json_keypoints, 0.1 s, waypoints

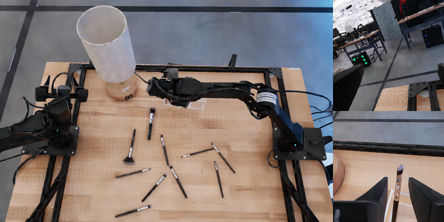R 232 31 121, 76 16 -63, 14 -99 -8, 21. L 189 437 192, 97 22 -1, 20 -90 -39, 80. Camera -326 35 1025, 42 0 -91, 2 -100 1
{"right": {"points": [141.1, 11.3, 196.5, 229.5, 50.6, 122.7, 235.2, 10.6, 119.3]}, "left": {"points": [71.6, 409.9, 193.2, 198.6, 392.1, 172.2, 178.4, 481.7, 211.4]}}

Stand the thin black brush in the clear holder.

{"right": {"points": [141.4, 10.6, 197.3, 229.1, 50.7, 122.9, 234.6, 9.8, 119.0]}, "left": {"points": [71.6, 409.9, 193.1, 198.6, 392.2, 172.2, 178.4, 481.7, 211.3]}}
